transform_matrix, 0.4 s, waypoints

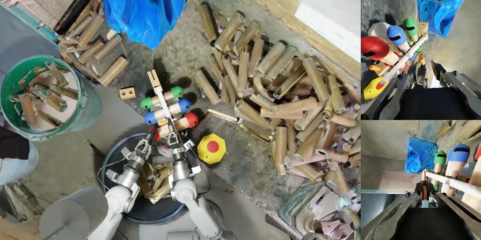R 601 41 274, 96 24 -14, -10 -16 -98, 8. L 552 105 290, 83 -46 -33, 40 6 92, 34. Camera 518 -3 1321, 8 0 -100, -2 -100 0
right matrix: 0.256 -0.104 0.961 0.601 -0.957 -0.165 0.238 0.041 0.134 -0.981 -0.142 0.274; gripper: 0.008
left matrix: 0.398 0.397 0.827 0.552 0.887 0.064 -0.457 0.105 -0.234 0.916 -0.326 0.290; gripper: 0.034

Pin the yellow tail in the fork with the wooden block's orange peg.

right matrix: 0.242 -0.171 0.955 0.602 -0.970 -0.034 0.240 0.045 -0.009 -0.985 -0.174 0.278; gripper: 0.000
left matrix: 0.390 0.402 0.828 0.552 0.886 0.082 -0.457 0.105 -0.251 0.912 -0.324 0.290
